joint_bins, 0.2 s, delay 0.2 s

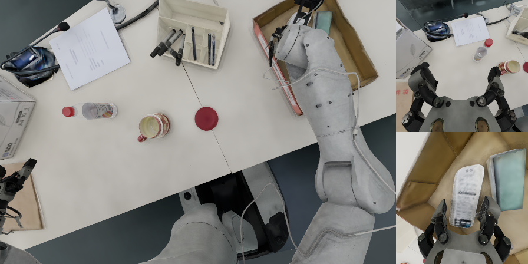R joints -54 -43 67 -68 -28 41 54, 502 -518 26, 36 -22 -91, -68 -72 -10, 82. L joints 81 -49 -110 -125 36 -3 -74, 459 348 319, 78 -20 -59, -26 -96 -2, 120. Camera 349 -298 771, -3 24 -97, -39 -90 -21

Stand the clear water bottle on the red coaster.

126 130 129 123 128 130 130 176 128 128 128 128 128 128 128 255
